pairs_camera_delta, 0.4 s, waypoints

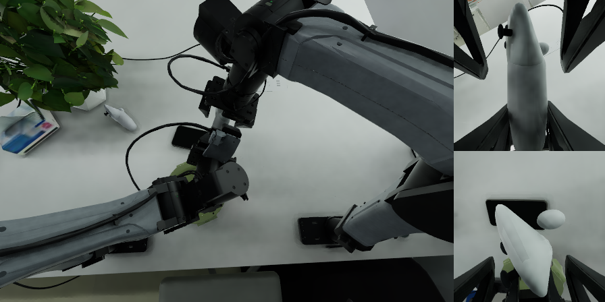R -11 -82 424, -29 27 92, 93 32 20, 72. L -28 -40 450, 10 -76 64, 92 32 23, 36. Camera 552, 2 -31 -95

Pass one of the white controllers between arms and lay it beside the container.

R: position x=-4 y=+5 z=+18 rotation rx=+0.1 ry=+0.2 rz=+0.3 grip=-1 | L: grip=-36
